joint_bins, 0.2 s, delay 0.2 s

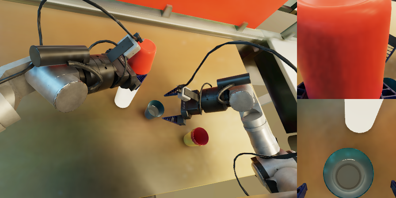R joints -24 -39 13 -106 -69 78 -135, 375 -108 128, 17 64 -75, 97 -26 0, 103. L joints -46 68 -47 -111 92 20 113, 459 40 279, 46 -80 -38, -86 -50 0, 72. Camera 158 198 716, 37 -35 -86, -13 -94 32

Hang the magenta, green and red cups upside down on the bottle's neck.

128 128 128 128 128 128 128 255 128 127 128 129 128 128 130 255
